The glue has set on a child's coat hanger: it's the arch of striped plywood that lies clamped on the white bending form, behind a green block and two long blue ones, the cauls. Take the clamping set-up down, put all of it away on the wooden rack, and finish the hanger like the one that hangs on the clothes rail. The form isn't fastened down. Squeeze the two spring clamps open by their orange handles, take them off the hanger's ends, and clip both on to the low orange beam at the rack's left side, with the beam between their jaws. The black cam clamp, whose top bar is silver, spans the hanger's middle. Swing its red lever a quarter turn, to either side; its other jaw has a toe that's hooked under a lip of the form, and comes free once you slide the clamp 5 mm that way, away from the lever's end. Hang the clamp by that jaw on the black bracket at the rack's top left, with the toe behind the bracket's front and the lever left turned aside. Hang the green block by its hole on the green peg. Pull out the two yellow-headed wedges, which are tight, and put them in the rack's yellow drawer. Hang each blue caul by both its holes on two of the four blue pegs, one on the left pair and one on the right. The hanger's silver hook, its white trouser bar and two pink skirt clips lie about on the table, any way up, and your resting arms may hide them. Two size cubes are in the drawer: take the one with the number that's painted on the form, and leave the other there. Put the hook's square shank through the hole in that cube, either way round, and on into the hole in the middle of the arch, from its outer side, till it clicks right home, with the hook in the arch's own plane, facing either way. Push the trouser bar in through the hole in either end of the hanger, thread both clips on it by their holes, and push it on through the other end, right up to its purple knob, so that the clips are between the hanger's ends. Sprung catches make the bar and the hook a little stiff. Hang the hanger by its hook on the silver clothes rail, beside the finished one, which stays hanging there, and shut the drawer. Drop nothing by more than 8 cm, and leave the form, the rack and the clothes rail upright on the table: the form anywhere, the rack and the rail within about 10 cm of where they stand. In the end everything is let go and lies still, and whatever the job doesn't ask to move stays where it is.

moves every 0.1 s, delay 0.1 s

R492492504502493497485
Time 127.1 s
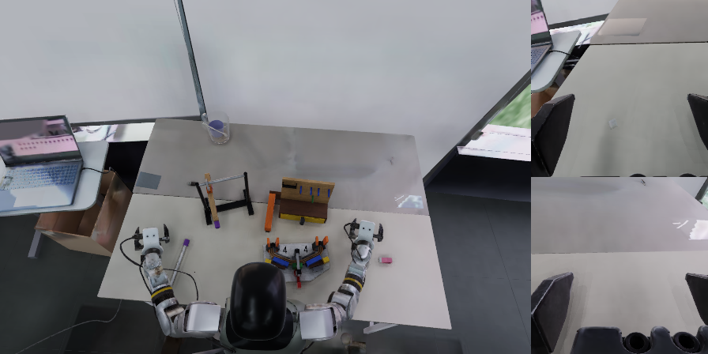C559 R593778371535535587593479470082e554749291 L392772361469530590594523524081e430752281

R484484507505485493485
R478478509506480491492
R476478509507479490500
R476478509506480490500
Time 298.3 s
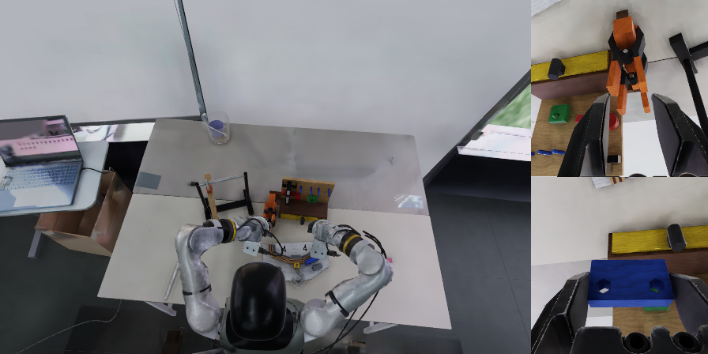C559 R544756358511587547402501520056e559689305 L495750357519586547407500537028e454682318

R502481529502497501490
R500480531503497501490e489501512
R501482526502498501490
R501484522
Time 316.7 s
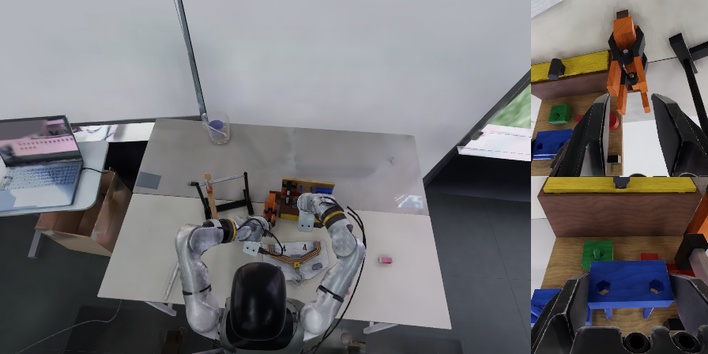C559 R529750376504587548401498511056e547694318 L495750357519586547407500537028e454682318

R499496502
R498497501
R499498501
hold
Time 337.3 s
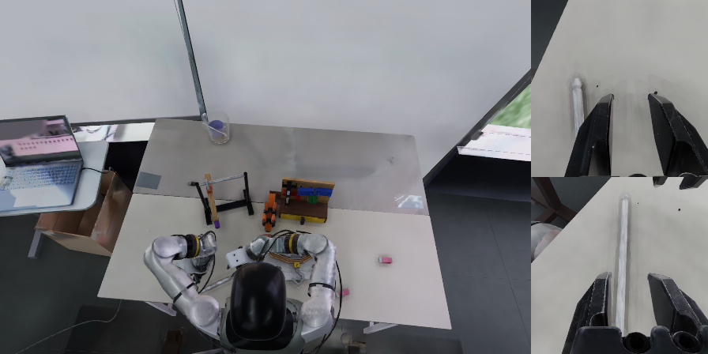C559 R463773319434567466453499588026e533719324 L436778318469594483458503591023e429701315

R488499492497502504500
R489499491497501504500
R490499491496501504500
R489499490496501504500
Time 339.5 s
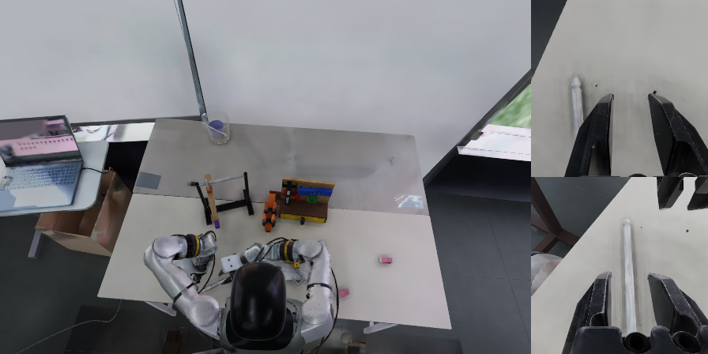C559 R457778315428560465457502590026e531727322 L436778318469594483458502591023e429701315

R502515502
R502514501
R502510501
R502508501
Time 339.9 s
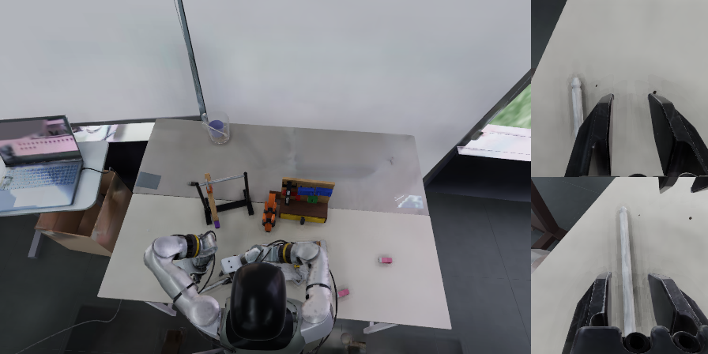C559 R456781316428560466459502591026e530730321 L436778318469594483458502591023e429701315

R502509500
R502511499
R502511499
R502509499
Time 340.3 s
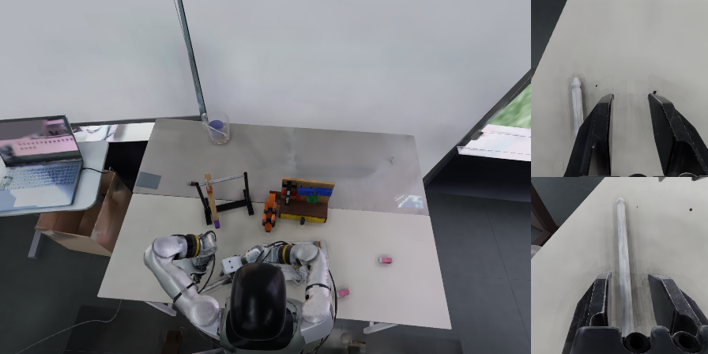C559 R457784316428561467459501591026e529731321 L436778318469594483458502591023e429701315

R502506499
R502504499
R502503499
R502503499
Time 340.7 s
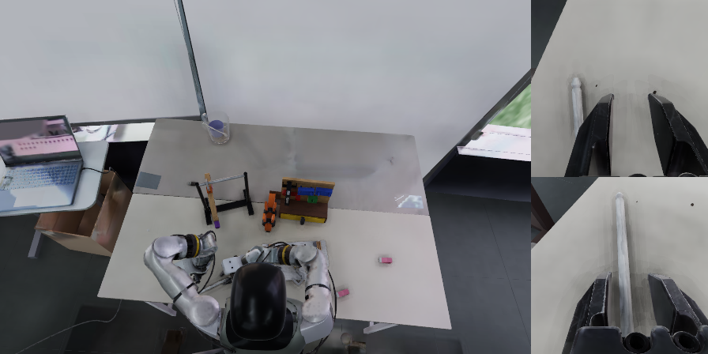C559 R457785317428561467459501591026e529732320 L436778318469594483458502591023e429701315

R502503499
R502503499
R502502499
R502502499
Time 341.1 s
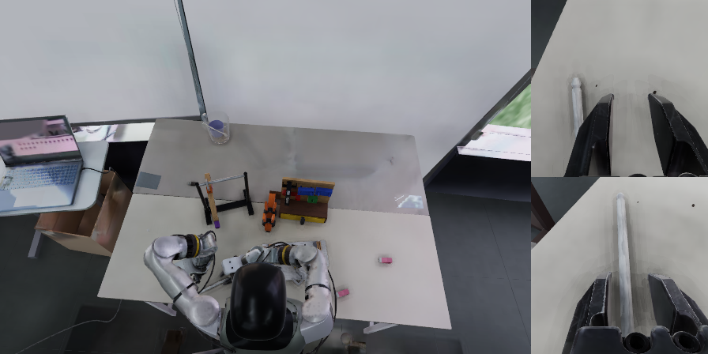C559 R457785316428560466459501591026e529732320 L436778318469594483458502591023e429701315

R501502499
R501502500
R501502500
R501502500501500500475
R501502501501500500475
R501502500500500499489
R501501500500500499494
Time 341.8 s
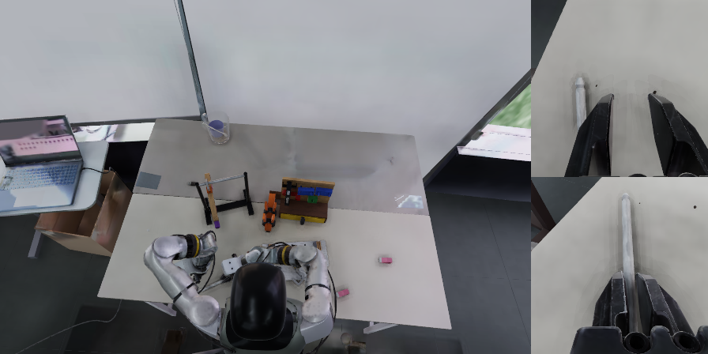C559 R456785316428560467458500591008e529732320 L436778318469594483458502591023e429701315

R501501500500501499494
R501501500500501499494
hold
hold
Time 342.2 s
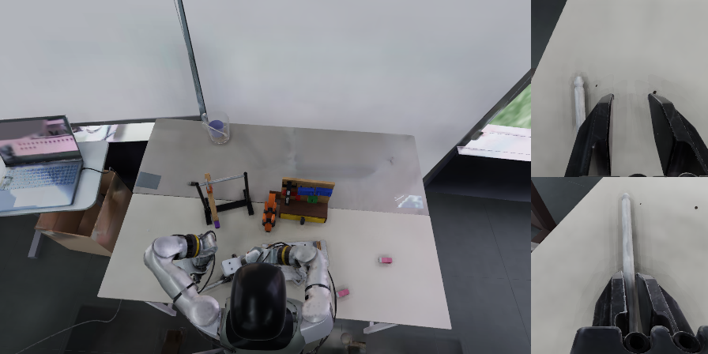C559 R456785316428560467458500591008e529731320 L436778318469594483458502591023e429701315

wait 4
R501489500
R501477500
R512471497496504501494
R519468494492508504494
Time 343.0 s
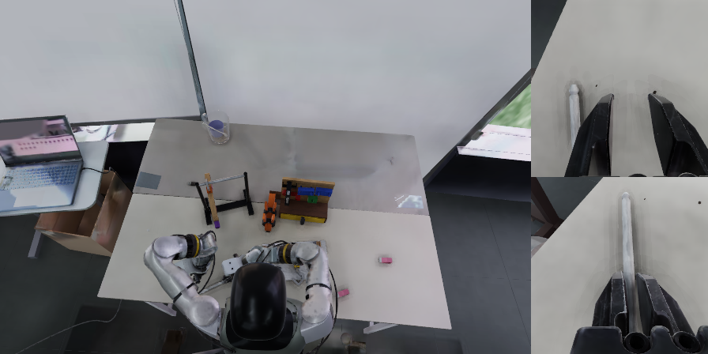C559 R460782316431564467459503591008e532728321 L436778318469594483458502591023e429701315

R514474494493507505494
R516479492492508505494
R522482493491510504494
R527483494491512504494
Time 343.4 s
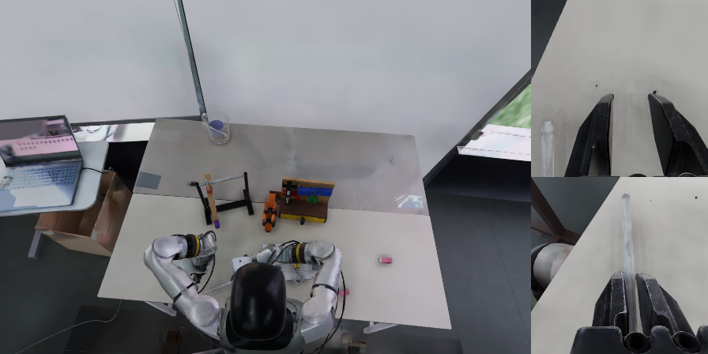C559 R470777314427560469470512595008e543724320 L436778318469594483458502591023e429701315

R527483489490511504494 L506499501500494500500
R529482489490511505494 L513498502499488500500
R527483491490511505494 L516498503498485500500
R526483489490511505494e532493474 L518497503497483500500
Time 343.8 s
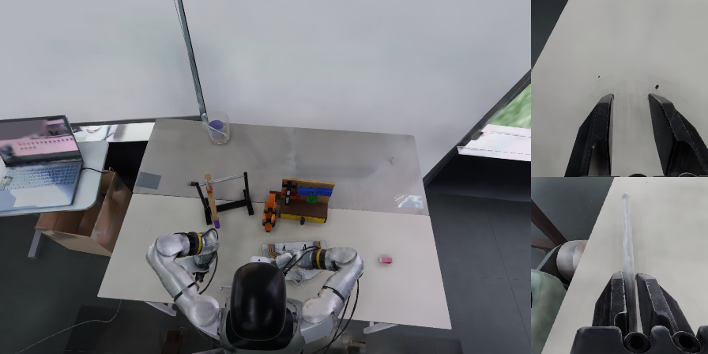C559 R484774311422556474486524596008e557720312 L440778319471593478447503585023e432701318

R528483490489511505494e531491470 L519497503498483500500
R527483492491511504494 L518497503498484499500
R527482493492511504494 L518496503498483499500
R529483492491512504494 L518496503498483499500
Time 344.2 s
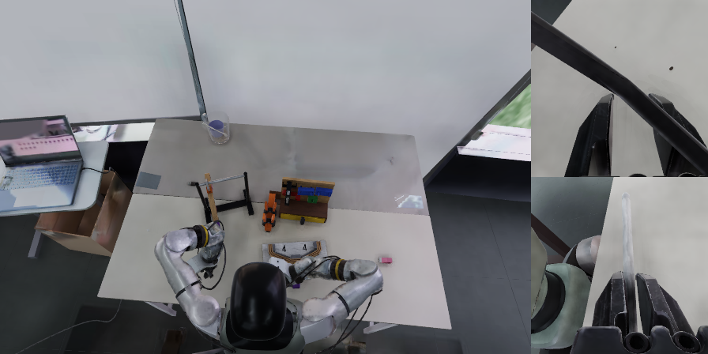C559 R496770308418554480500536593008e567716302 L446777320476593471432505573023e437702321

R528486492491511504494 L517497502498484500500
R528485492491511505494 L517497503498484500500
R531485493490512504494 L518497504498483500500
R529486494491512504494 L517497504498483499500
